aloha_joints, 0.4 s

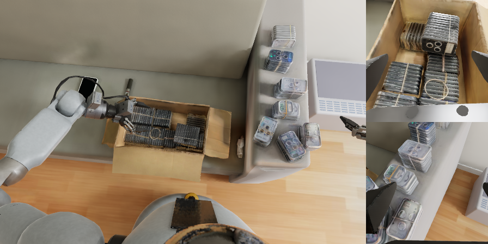R joints -132 28 104 114 61 -35 -35, 415 -444 438, 73 32 -61, 40 -92 0, 98. L joints 35 -28 20 -82 -38 -9 62, 414 196 194, 7 -85 -52, -99 -12 5, 97. Camera 116 33 1101, 31 3 -95, 10 -100 0
[0.611, -0.493, 0.346, -1.432, -0.667, -0.153, 1.085, 0.98, -2.307, 0.493, 1.814, 1.994, 1.073, -0.619, -0.607, 1.00]

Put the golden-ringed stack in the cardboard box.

[0.620, -0.428, 0.327, -1.473, -0.697, -0.108, 1.059, 0.99, -2.307, 0.493, 1.814, 1.994, 1.073, -0.619, -0.607, 1.00]
